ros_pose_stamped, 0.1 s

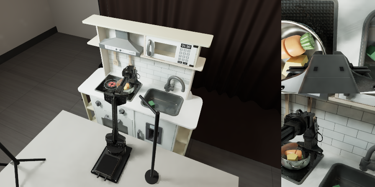R 366 51 49, 14 -2 -99, -3 -100 1, 17. Camera -436 -312 818, 68 27 -68, 37 -93 0
pose: {position: {x: 0.3665, y: 0.0508, z: 0.0494}, orientation: {x: 0.997, y: -0.014, z: 0.070, w: 0.007}}
gripper: {position: 0.0175}

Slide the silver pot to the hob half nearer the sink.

pose: {position: {x: 0.3654, y: 0.0377, z: 0.0505}, orientation: {x: 0.997, y: -0.018, z: 0.080, w: -0.003}}
gripper: {position: 0.0180}
